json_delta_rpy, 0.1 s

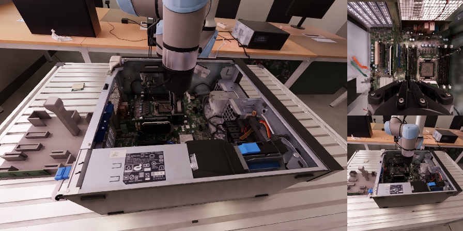R 395 -15 66, 1 2 -100, -100 0 -1, 3. Camera 689 -77 389, -67 13 -73, 12 99 7

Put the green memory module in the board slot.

{"arm": {"position": {"x": 0.0, "y": 0.0, "z": -2.3}, "grip": 0.00}}
